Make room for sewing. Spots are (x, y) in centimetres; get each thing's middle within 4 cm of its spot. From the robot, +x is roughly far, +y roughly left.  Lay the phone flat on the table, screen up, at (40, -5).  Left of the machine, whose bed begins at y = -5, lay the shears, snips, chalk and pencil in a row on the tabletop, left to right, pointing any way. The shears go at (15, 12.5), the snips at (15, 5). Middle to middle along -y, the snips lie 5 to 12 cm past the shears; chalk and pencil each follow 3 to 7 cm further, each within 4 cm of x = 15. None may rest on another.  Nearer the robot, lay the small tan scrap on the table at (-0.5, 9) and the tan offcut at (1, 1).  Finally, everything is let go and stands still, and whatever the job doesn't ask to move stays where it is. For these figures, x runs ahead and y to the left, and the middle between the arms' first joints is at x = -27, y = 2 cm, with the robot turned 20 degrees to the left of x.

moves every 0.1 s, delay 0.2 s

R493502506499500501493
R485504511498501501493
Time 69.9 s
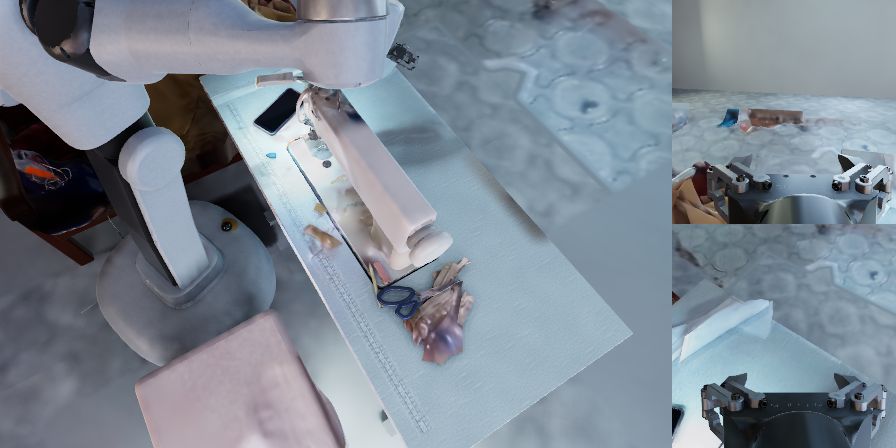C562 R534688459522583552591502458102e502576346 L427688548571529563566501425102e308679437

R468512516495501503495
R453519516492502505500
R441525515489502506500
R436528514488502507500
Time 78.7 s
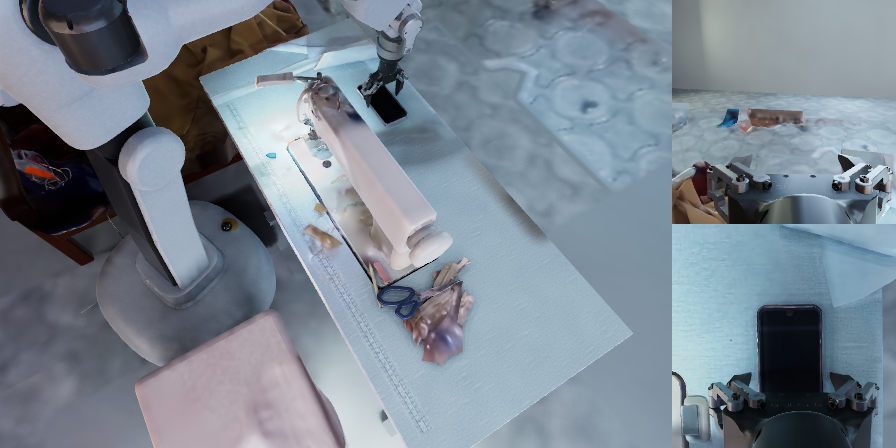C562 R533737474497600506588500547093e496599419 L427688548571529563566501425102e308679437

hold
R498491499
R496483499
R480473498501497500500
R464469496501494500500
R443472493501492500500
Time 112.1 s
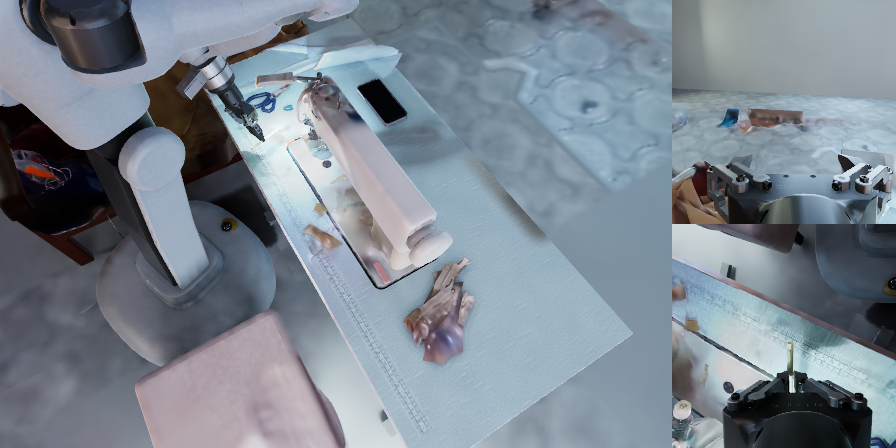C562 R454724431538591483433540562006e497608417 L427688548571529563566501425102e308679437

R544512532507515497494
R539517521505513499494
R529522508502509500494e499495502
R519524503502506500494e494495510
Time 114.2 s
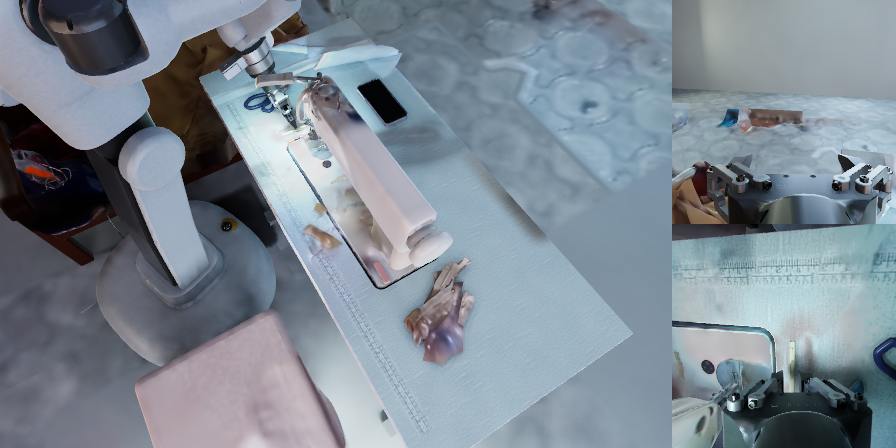C562 R471732448534592482456533583017e494599423 L427688548571529563566501425102e308679437

R451480461492488501500
R466487448494489502500e491490510
R481490442496490504500e502489497
R506492434498493504540
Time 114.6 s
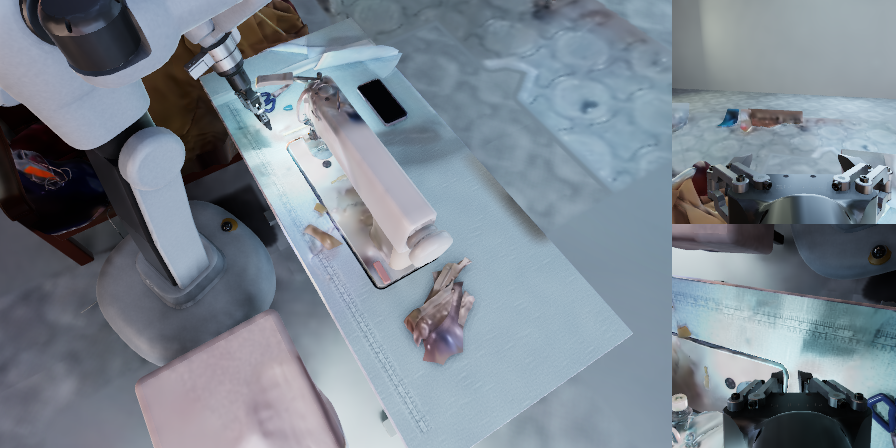C562 R455723436537591478446540574017e490594428 L427688548571529563566501425102e308679437

R520495434500496504540
R535497434501500503540
R540499439503502504525
R545500442504503503513
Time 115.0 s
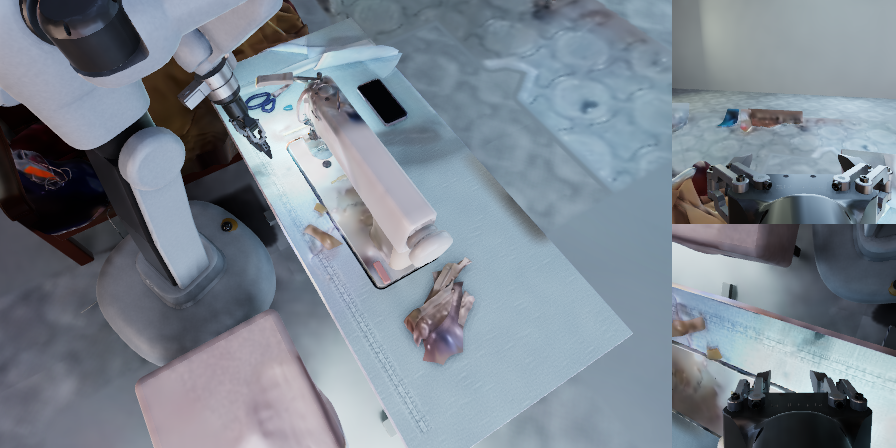C562 R458721413534592481438537569053e496588418 L427688548571529563566501425102e308679437

R547500443504505502505
R548500444505506502500
R550500445506507501500
R550500445507507500500
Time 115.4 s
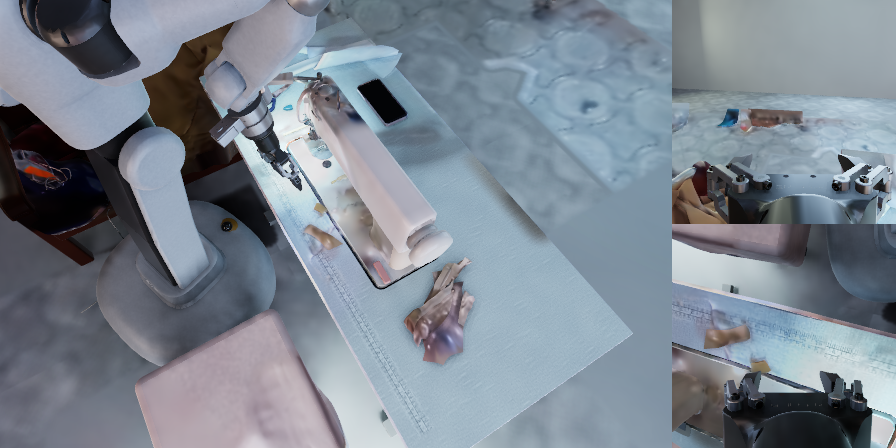C562 R476722392529595488438528573071e504577391 L427688548571529563566501425102e308679437

R552502447508507500500
R552502445507508500500e488477450
R554502445507508499500
R551504448508507499500
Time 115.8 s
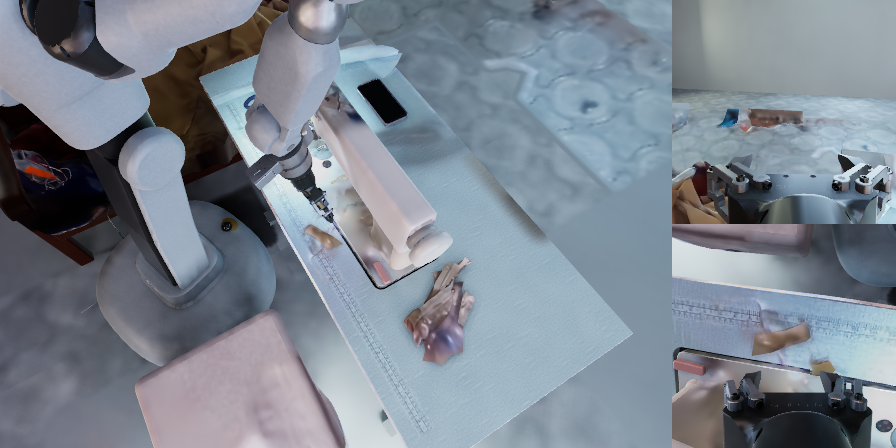C562 R495723372525597497444517581071e503565367 L427688548571529563566501425102e308679437

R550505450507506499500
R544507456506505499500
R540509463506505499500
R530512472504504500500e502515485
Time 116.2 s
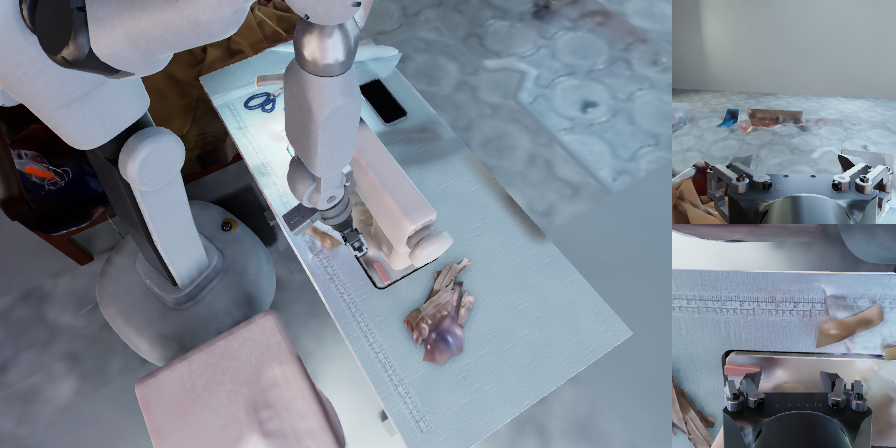C562 R513725353525597506451507587071e500563354 L427688548571529563566501425102e308679437

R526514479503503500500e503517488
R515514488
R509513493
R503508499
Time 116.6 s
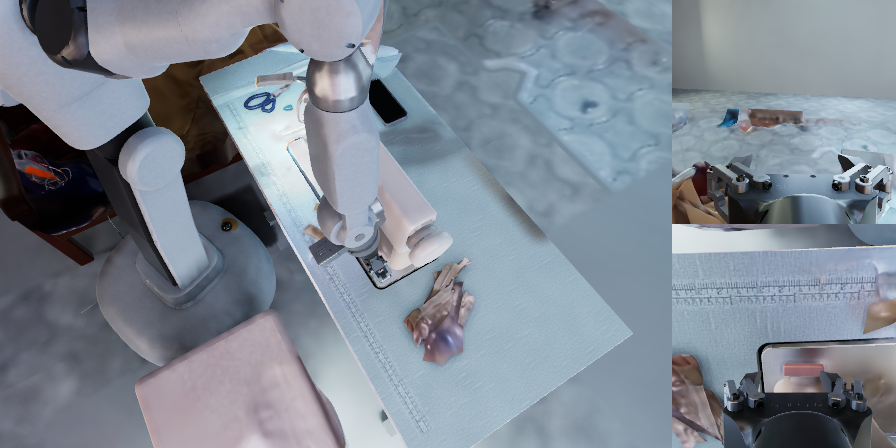C562 R525730343525596511455502589071e500567347 L427688548571529563566501425102e308679437

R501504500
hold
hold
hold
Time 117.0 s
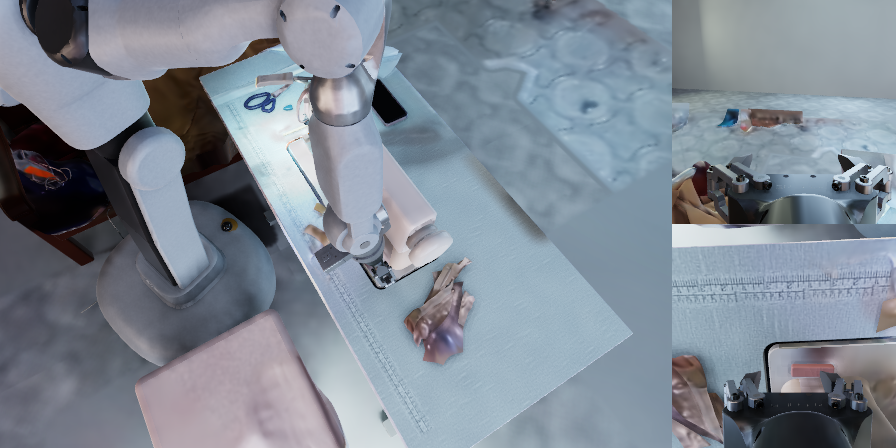C562 R526732342526596511456501590071e500570345 L427688548571529563566501425102e308679437

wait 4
R499500503501500499500
R497500505
R495500507501500498500
R496501509
R495501509501499499500
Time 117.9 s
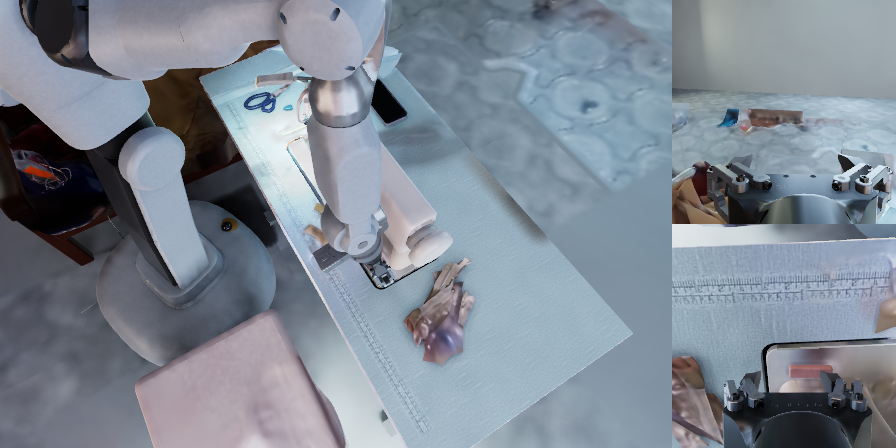C562 R526732343527596512456502590071e500571345 L427688548571529563566501425102e308679437

R496501509502499498500
R496501505
R495502505
R497502506501500499500
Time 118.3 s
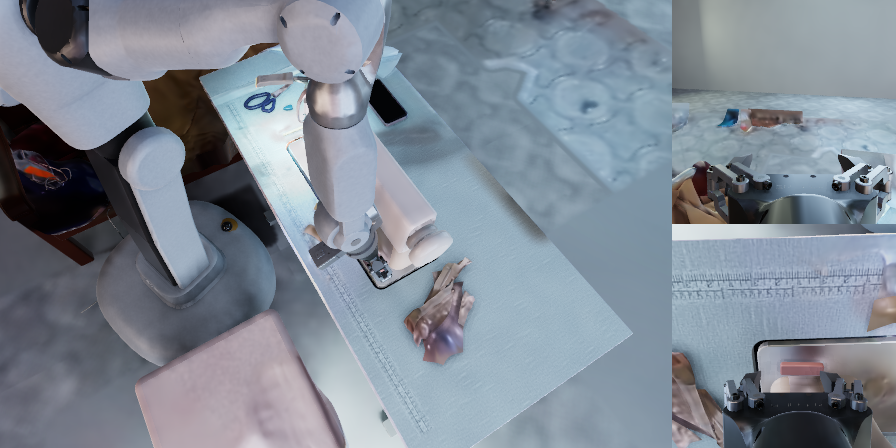C562 R525733346529595513455502589071e500571344 L427688548571529563566501425102e308679437

R497503508
R497505506501500499500
R499505506
R499505504
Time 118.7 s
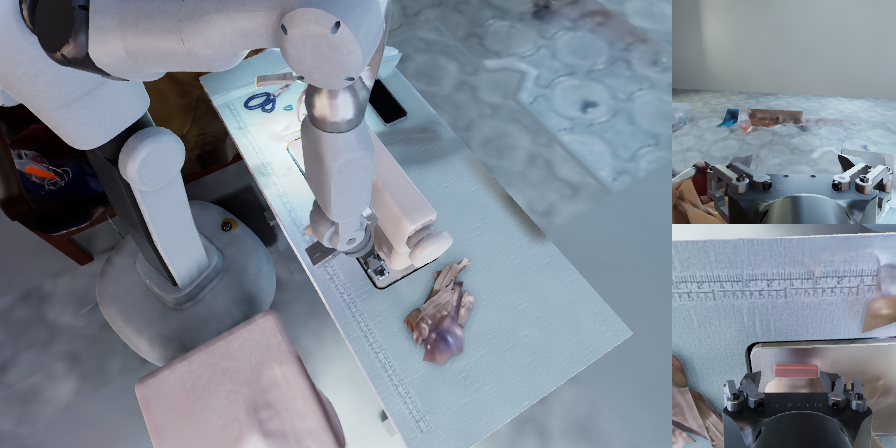C562 R525734348531594514455501589071e500573343 L427688548571529563566501425102e308679437

R501505503
R502506501
R502507501e498507490
R501504501500500500460e498504492
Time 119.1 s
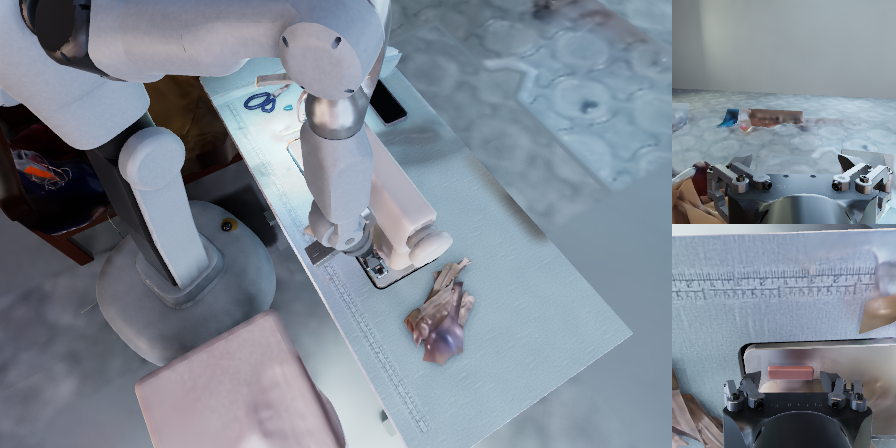C562 R524736349531594515455501589071e500575342 L427688548571529563566501425102e308679437

R502500502500500499460
R500500500500500500460
R500500500500500500460
R500499499500500500460
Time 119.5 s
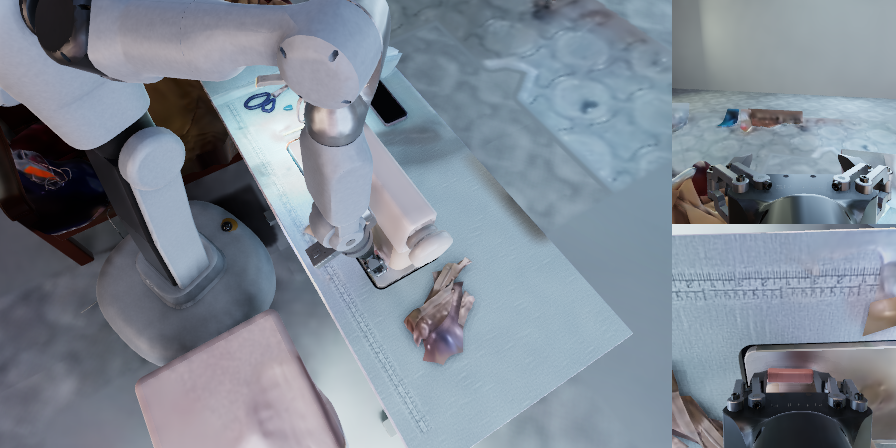C562 R525737349531594514454502589054e500576340 L427688548571529563566501425102e308679437

R499499499500500500460
hold
hold
hold
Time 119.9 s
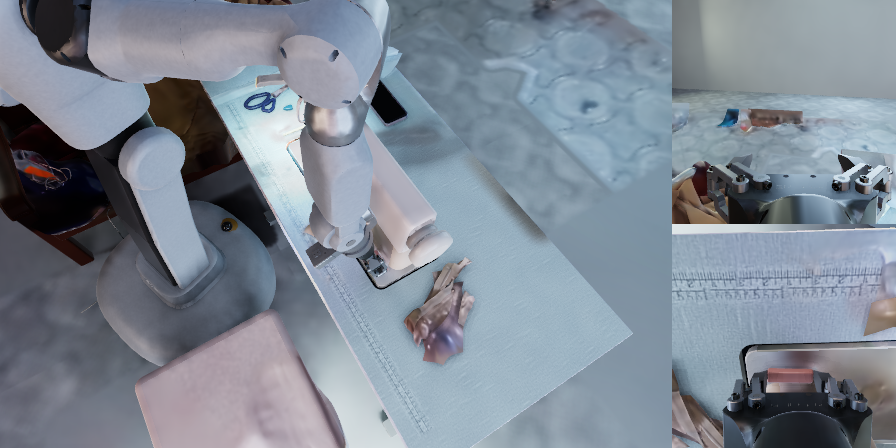C562 R525737349531594514454502589054e500576340 L427688548571529563566501425102e308679437

hold
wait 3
R497491502
R493483504
R480477517498497501490
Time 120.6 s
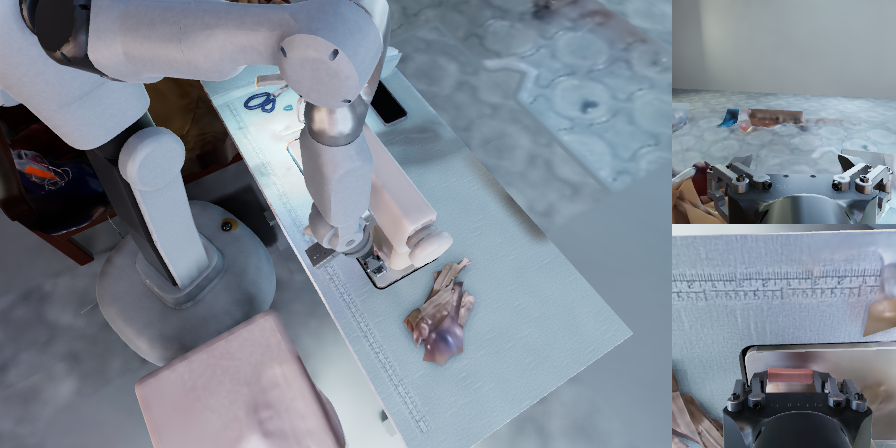C562 R524736349531594514454502589054e500575341 L427688548571529563566501425102e308679437

R469475529497495502490
R459479545498493503490
R454484551497492503490
R451490557497491503490
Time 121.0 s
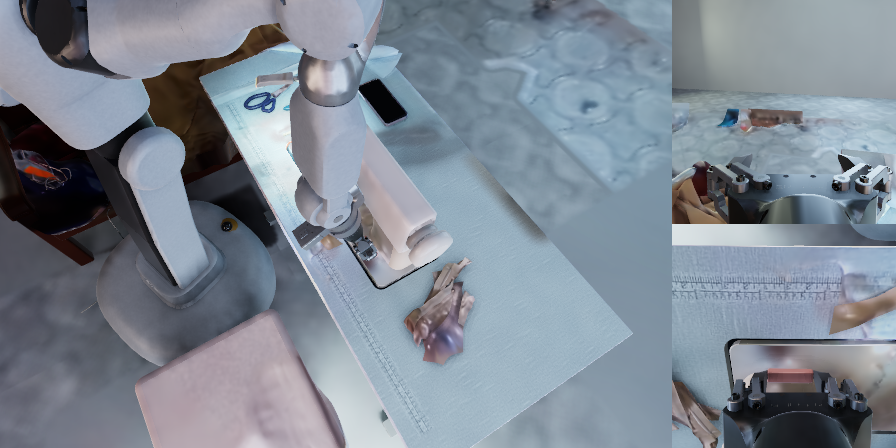C562 R517727356530595512451504587054e500567349 L427688548571529563566501425102e308679437

R450494557497490503490
R449496557498490503490
R449497556498490503490
R447499555498490503490
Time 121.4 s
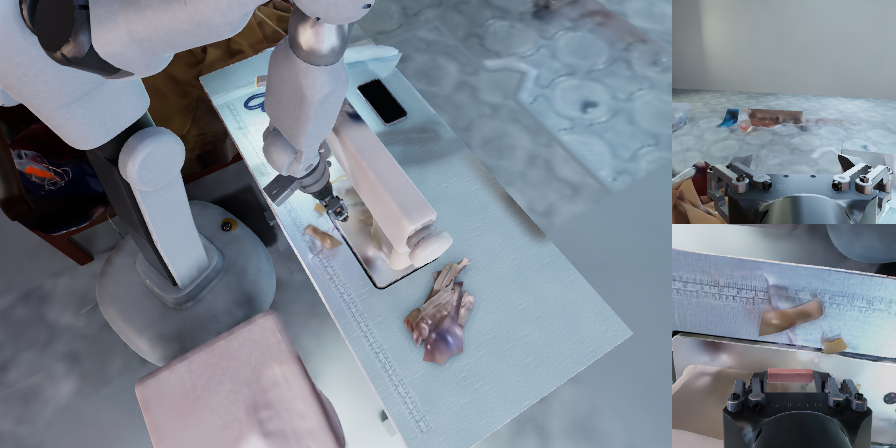C562 R500723377527596511441508580054e502565359 L427688548571529563566501425102e308679437

R447500554499490503490
R446501553499489503490
R447500552499489502490
R446499553500489501490
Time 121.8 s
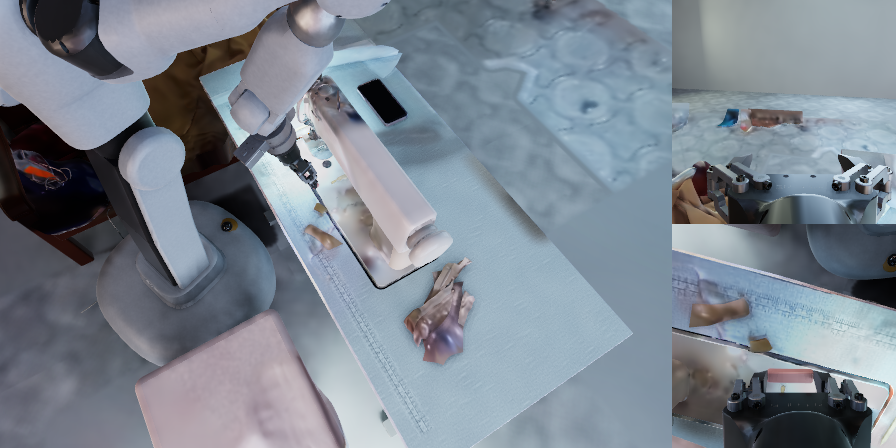C562 R481722399523597511431509572054e505573372 L427688548571529563566501425102e308679437

R446499552500488501490
R446498552500486501490e489527560
R449496553501486500490e484524559
R455496555500484499490
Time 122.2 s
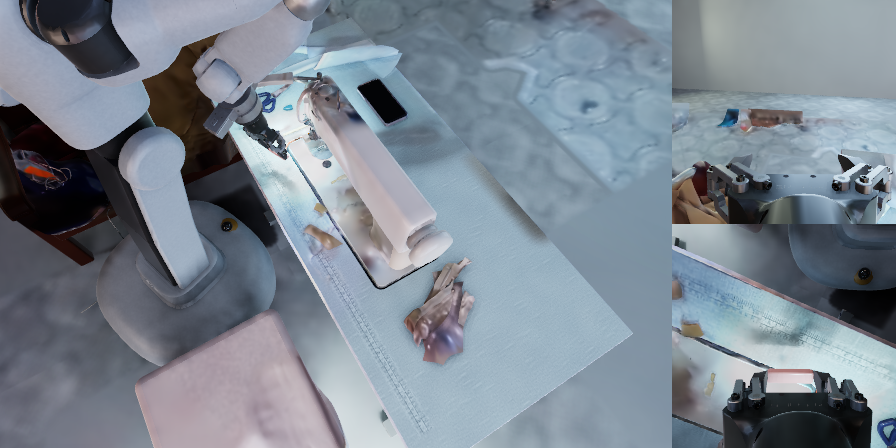C562 R461721419521597513421510560054e504582397 L427688548571529563566501425102e308679437

R461497557498481498490
R480498554496479498490
R494500549494477499490
R515501540492476498490e494486505
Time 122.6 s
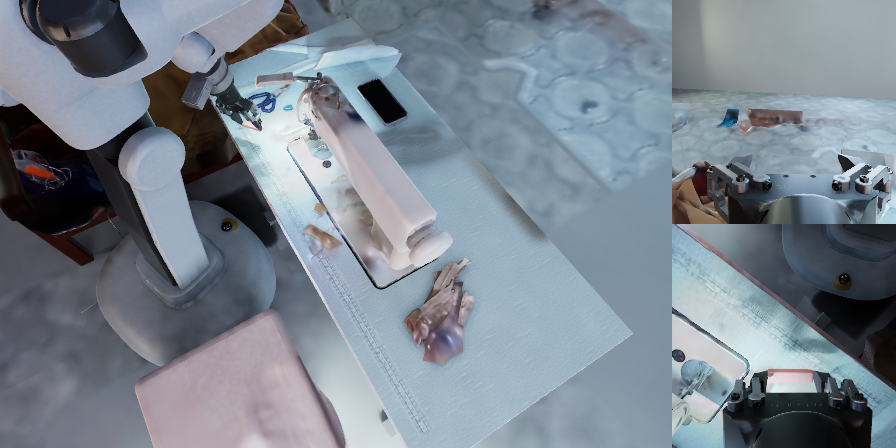C562 R445720439519597514408512538054e497587417 L427688548571529563566501425102e308679437

R525503534491475499490e499489497
R533506526490476501490
R538506523489476501490
R541509518489477501490
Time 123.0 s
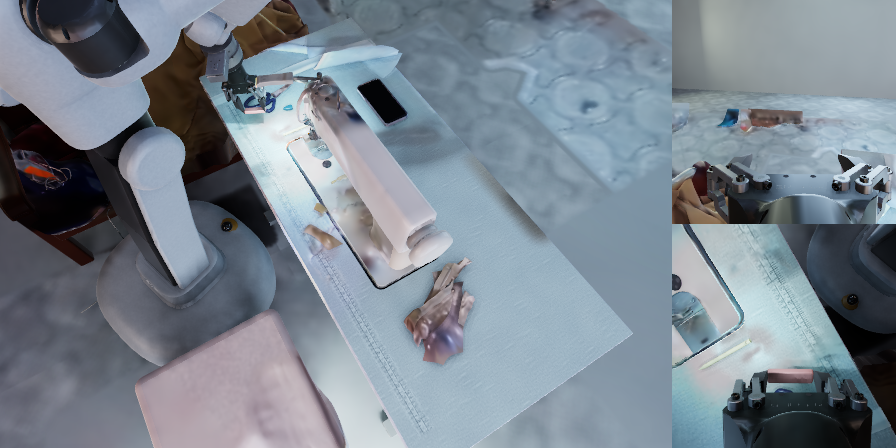C562 R448721452514599507401514499054e493582422 L427688548571529563566501425102e308679437

R540511516490478501490e497498503
R536514511491482502490
R531515509492485502490
R524519505494489502490e488503517
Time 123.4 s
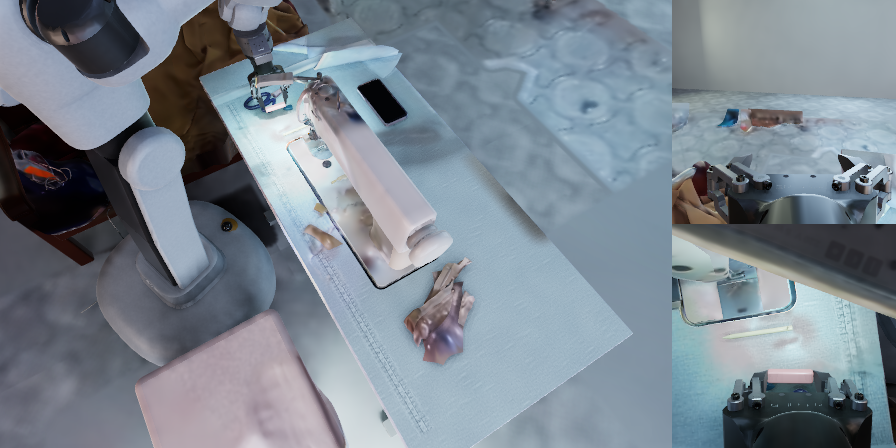C562 R461725458509599496407507463054e492579423 L427688548571529563566501425102e308679437

R519521503496492501490e485504520
R515518501497495500490
R508516501
R503510500
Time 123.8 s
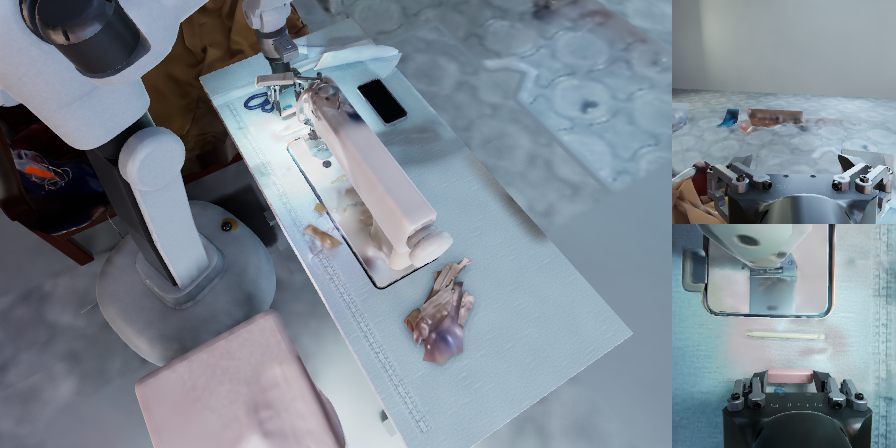C562 R469732460507599489414501449054e488580427 L427688548571529563566501425102e308679437

R501504500
hold
hold
R502502498
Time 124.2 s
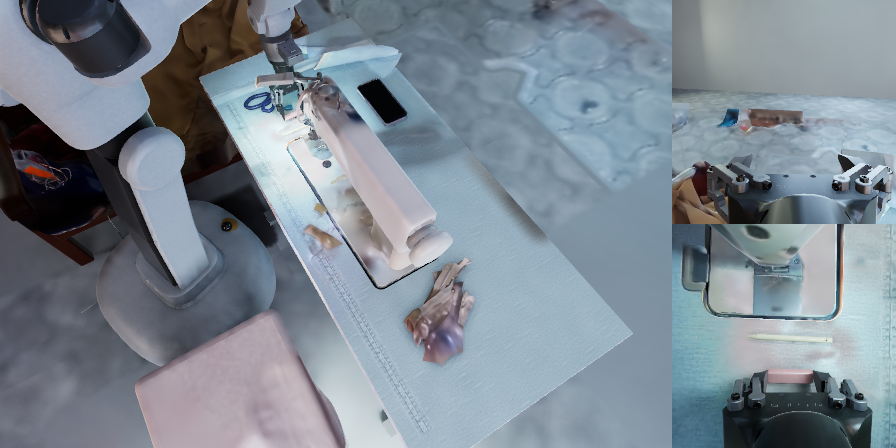C562 R471735460507599488414500449054e488583429 L427688548571529563566501425102e308679437

R503503497
R502503497500499500516
R500502498500499500516
R499501498500500500514
R499501498500500500505
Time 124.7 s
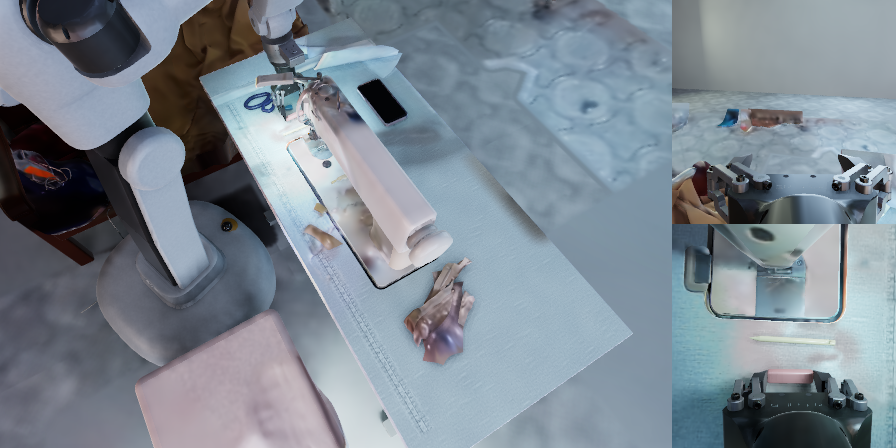C562 R472736459508599489415501448060e488583429 L427688548571529563566501425102e308679437

hold
hold
hold
R497492499
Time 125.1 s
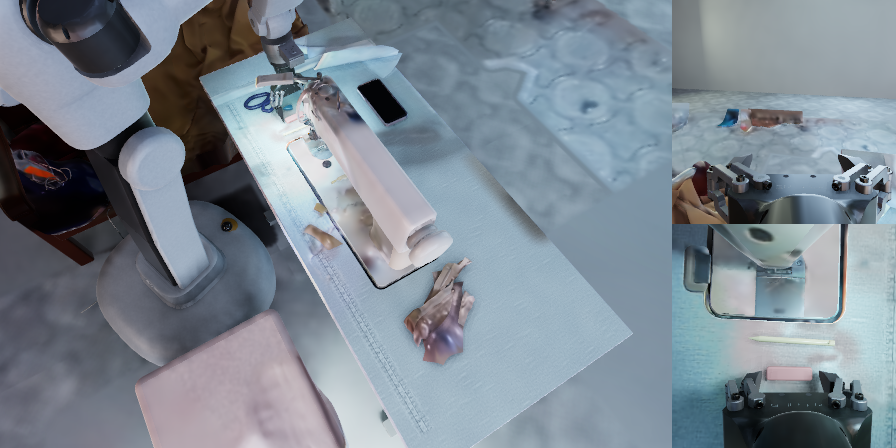C562 R471736459508599489415501448069e488582428 L427688548571529563566501425102e308679437

R495483500
R481472498502499500500
R468467495504498500500e493468496
R449472483505496501500e491473499
R442478477506495500500
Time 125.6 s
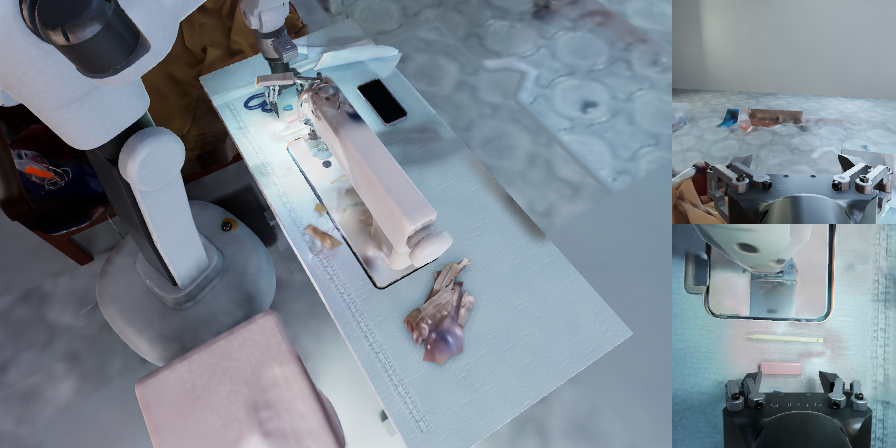C562 R467729458508599490415502448069e488578427 L427688548571529563566501425102e308679437

R442486464504494501500
R448489459504492502500
R468495449502492501474e511509491
R483499442500492501474e518514484
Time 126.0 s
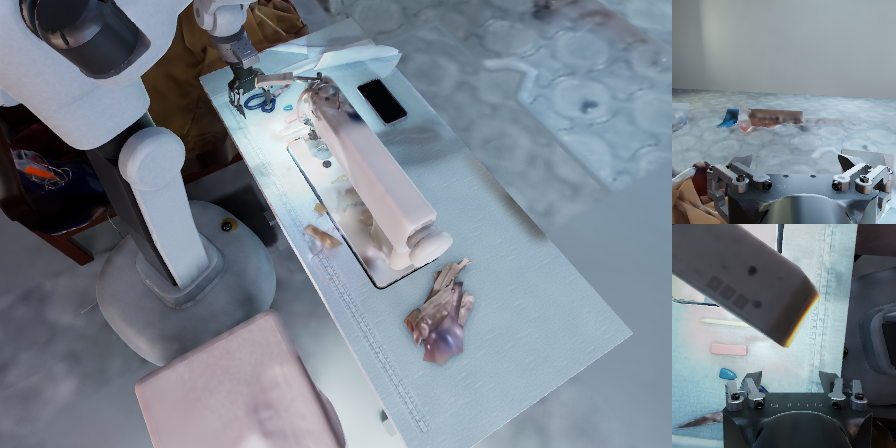C562 R446721449508600499418506443069e486572427 L427688548571529563566501425102e308679437

R503505436498492502481
R518507434497492503495
R532506436497493502500
R539504440497494501500
